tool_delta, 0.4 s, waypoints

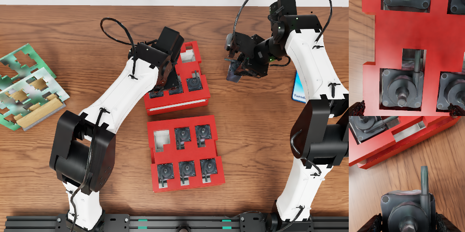R 191 758 412, -46 88 12, 26 0 97, 42. L -50 784 364, -4 97 25, 98 -1 20, 63. Camera 903, 0 95 32, 100 0 0

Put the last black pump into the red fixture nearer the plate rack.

R548504490484501533458 L502474466508500474501
